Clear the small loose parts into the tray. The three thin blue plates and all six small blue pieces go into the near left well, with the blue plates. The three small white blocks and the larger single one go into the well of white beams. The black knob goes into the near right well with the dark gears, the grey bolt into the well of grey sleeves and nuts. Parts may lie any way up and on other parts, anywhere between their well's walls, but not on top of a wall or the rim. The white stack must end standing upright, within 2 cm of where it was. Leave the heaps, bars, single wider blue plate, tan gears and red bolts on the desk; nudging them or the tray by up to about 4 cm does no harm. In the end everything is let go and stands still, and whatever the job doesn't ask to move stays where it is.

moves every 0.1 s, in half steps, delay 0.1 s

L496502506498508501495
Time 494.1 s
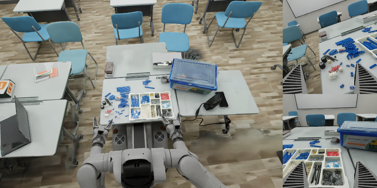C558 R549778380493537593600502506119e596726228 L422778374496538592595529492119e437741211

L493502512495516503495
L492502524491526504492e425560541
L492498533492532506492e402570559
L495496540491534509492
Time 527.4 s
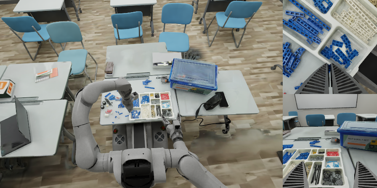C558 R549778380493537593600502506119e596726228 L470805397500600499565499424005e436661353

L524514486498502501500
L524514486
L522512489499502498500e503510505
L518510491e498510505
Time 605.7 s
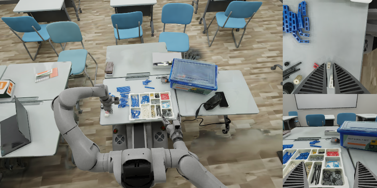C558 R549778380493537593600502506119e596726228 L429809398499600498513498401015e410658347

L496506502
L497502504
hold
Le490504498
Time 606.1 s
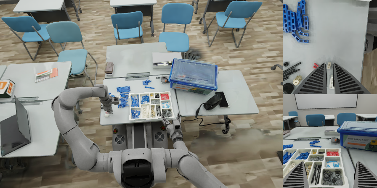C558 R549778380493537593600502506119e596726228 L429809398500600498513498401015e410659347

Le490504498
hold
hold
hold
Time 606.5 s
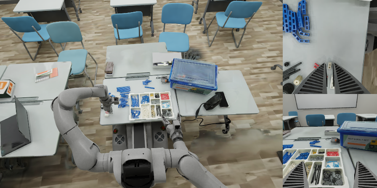C558 R549778380493537593600502506119e596726228 L428810399500600498512498401015e409660347

hold
hold
L501504497
L501506497
L500506500
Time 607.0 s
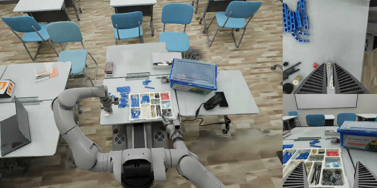C558 R549778380493537593600502506119e596726228 L428810398499600498512498401015e409660347

L500506500
L501510502
L501514502
L499514503
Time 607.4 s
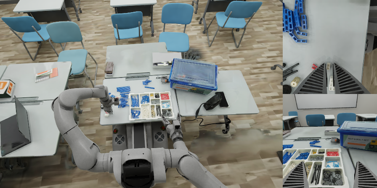C558 R549778380493537593600502506119e596726228 L428812398499600498512498401015e409661348

L499512503
L500510504
L502506504
L503504505
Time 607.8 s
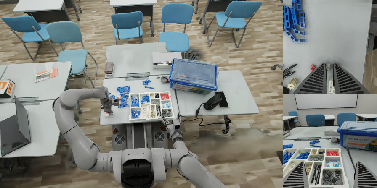C558 R549778380493537593600502506119e596726228 L428814398499600498513498401015e409662349

L503502505
L503500505502502499495
L503500505502502499495
L502500504502500499495
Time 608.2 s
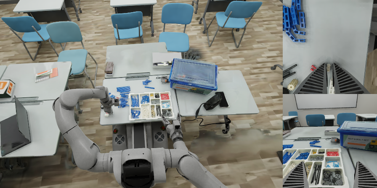C558 R549778380493537593600502506119e596726228 L428814398499600498512498401012e409663349

L502500504502500499495
L501500502500500500495
L501498502500500500496
hold
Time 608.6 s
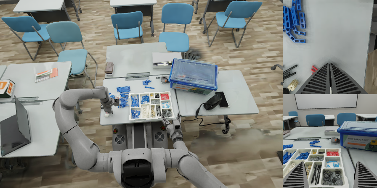C558 R549778380493537593600502506119e596726228 L428814398499600498512498401000e409663349

hold
hold
L501500502500500500495
L501500502500500500495
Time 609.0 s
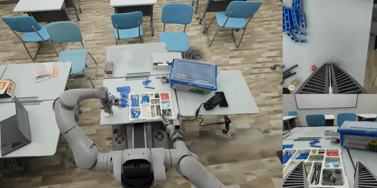C558 R549778380493537593600502506119e596726228 L428814398499600498512498401005e409662349

L500500500500500500495
L500492500500500500509
L500482500
L508462503500496500500
L513448503500492500500
L540458509502488499500
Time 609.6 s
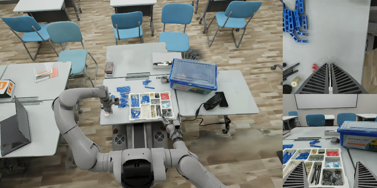C558 R549778380493537593600502506119e596726228 L429810398499600498513498401005e410660348

L562476512502486499500
L559488511501488502500
L558498509499486503500
L565502510498486501500e535518521
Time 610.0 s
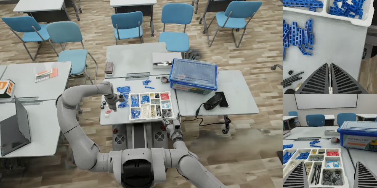C558 R549778380493537593600502506119e596726228 L441804400500600499522499403005e415658348

L567504509498486501500e535522521
L565506506498484501500
L566506508499486503500
L567506509501486502500
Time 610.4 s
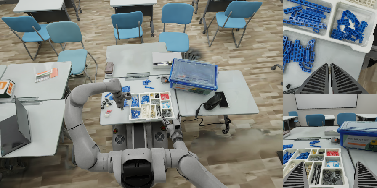C558 R549778380493537593600502506119e596726228 L455804403500600499532499405005e423662352

L569504509500486500500
L571504508498486501500
L571504509498486501500
L571504509500486500500
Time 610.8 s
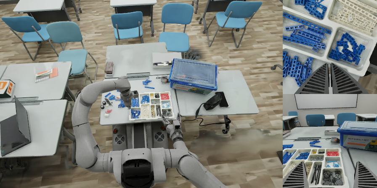C558 R549778380493537593600502506119e596726228 L469804405500600499541499409005e434666355

L571504509500486500500
L571504508498486501500
L572504507499486503500
L568504507501488502500
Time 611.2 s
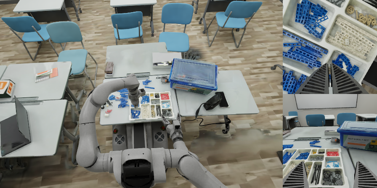C558 R549778380493537593600502506119e596726228 L483804408500600498551499414005e446671356

L560504504500490500500
L541504502500494500500e556514486
L534506501500494500500e551514486
L536500509
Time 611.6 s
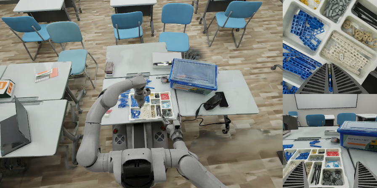C558 R549778380493537593600502506119e596726228 L492805409499600498556499417005e458676355

L531504505499496498500
L520508499
L513506503500496500500
L510504502
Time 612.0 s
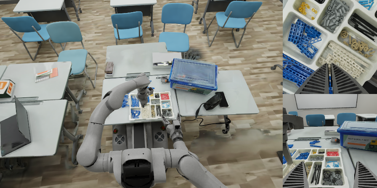C558 R549778380493537593600502506119e596726228 L498806410500600498558499419005e464679353

L509506500e519512493
L508510498e517512494
L512508501500498500500
L509508500
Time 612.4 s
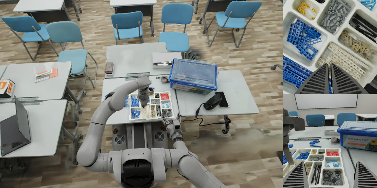C558 R549778380493537593600502506119e596726228 L499807410499600498559499419005e466681352

L505508497
L502504499
hold
hold
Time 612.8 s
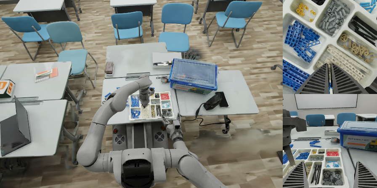C558 R549778380493537593600502506119e596726228 L500808410500600498560498420005e468682352

hold
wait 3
L500502500500500500514
L500502500500500500510
L500500500500500500505
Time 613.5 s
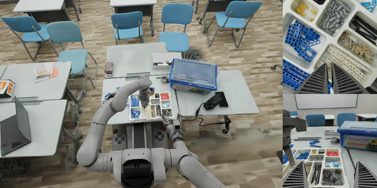C558 R549778380493537593600502506119e596726228 L500809410500600498560499420012e468683352

hold
hold
hold
L489490505
L480480510502498499500
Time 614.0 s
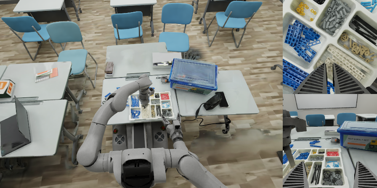C558 R549778380493537593600502506119e596726228 L500808410500600498560498420014e467682352

L457482526504492500500
L447490533505486497500
L448496530503486496500
L446496531503484496500
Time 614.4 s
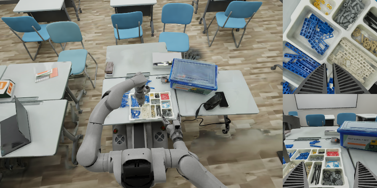C558 R549778380493537593600502506119e596726228 L491806414499600500565501424014e461679354

L443498533505484497500
L437498535505484497500
L459498525503488496500
L459498525503488496522
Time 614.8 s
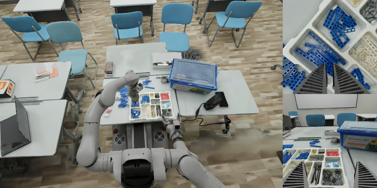C558 R549778380493537593600502506119e596726228 L479806420500600503572502431014e453677357

L450498529504484498522e481496503
L437498535504482498513e479496503
L465494528505490497500
L464496527505488496500
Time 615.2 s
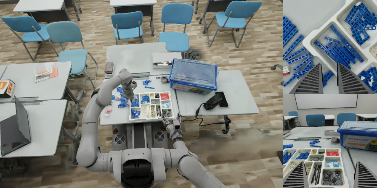C558 R549778380493537593600502506119e596726228 L468806426500600505578503438035e448677358

L450498529505486496500
L436498538505482497500
L459500525504488498500e490506503
L460502524504488498500
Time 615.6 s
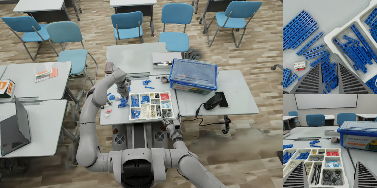C558 R549778380493537593600502506119e596726228 L457806431500600508584504445035e443677359

L458498532505486496500
L448498534505484496500
L460502522504490498500
L469504518502492499500
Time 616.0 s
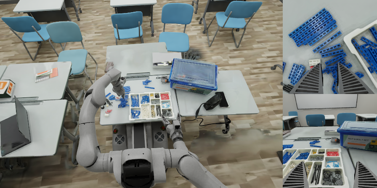C558 R549778380493537593600502506119e596726228 L448806436501600510588504453035e441679360

L471506519502492499500
L473508513502492499500
L479510508
L482506509502494499500
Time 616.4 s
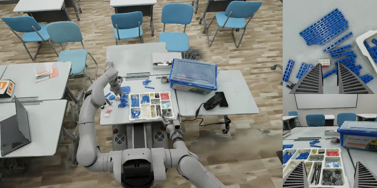C558 R549778380493537593600502506119e596726228 L443807439501599511590504457035e440682360

L487504509
L496508506
L500510504
L497512504
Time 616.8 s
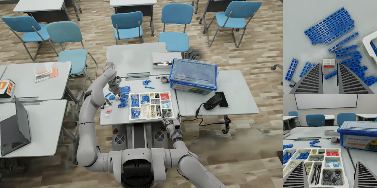C558 R549778380493537593600502506119e596726228 L440808440500599512591504460035e439683361

L497512504
L498512505502498499500
L500508504
L504504503e509504500
